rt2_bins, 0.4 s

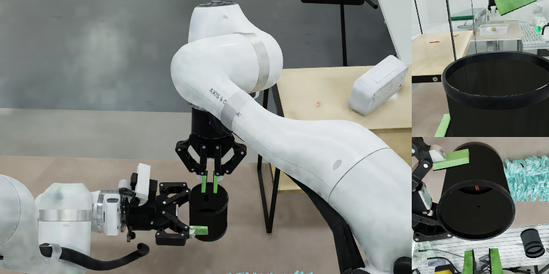R 456 12 284, -34 1 -94, -4 -100 0, 15. L 466 16 181, 4 -100 -2, -100 -4 0, 80. Camera -196 -6 1075, 70 3 -71, 4 -100 0

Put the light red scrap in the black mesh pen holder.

0 156 89 188 119 80 113 185 128 128 128 128 128 128 139
